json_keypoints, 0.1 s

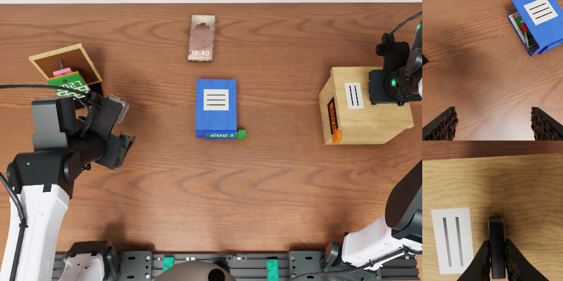R 378 -358 159, 30 0 -95, 1 -100 0, 12. L 262 213 197, 54 -30 -79, -44 -89 4, 60. Camera 3 20 883, 34 0 -94, 0 -100 0
{"right": {"points": [341.5, -357.8, 273.3, 377.7, -342.1, 158.9, 377.9, -373.9, 159.0]}, "left": {"points": [198.2, 249.6, 292.0, 244.7, 177.6, 199.0, 280.2, 249.2, 195.7]}}

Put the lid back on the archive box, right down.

{"right": {"points": [342.1, -357.7, 270.8, 377.1, -332.5, 155.9, 377.4, -383.4, 156.2]}, "left": {"points": [198.3, 249.6, 292.1, 244.8, 177.7, 199.0, 280.2, 249.2, 195.8]}}
